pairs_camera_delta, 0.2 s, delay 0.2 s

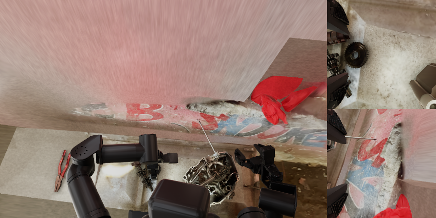R 399 181 1098, -18 -45 88, 97 -23 8, 82. L -48 319 1233, 4 43 90, 7 90 -43, 82. Camera 1300, -1 -43 -90

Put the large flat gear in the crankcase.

L: position x=-2 y=+25 z=+45 rotation rx=-0.9 ry=-0.3 rz=-0.5 grip=+1
